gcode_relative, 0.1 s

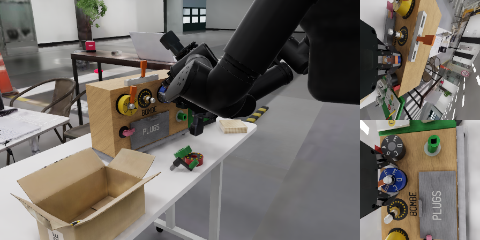R 554 -81 216, 100 -9 1, 9 100 -1, 66. L 532 -58 268, 81 -27 -52, -9 -93 35, 22. Camera -128 780 500, 55 -76 -33, -81 -58 0

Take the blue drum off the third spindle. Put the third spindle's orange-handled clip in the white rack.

T1 G91 G1 X0.0 Y0.0 Z0.0 A0.0 B0.0 C0.0 S25.1
T2 G91 G1 X0.0 Y0.0 Z0.0 A0.0 B0.0 C0.0 S0.0
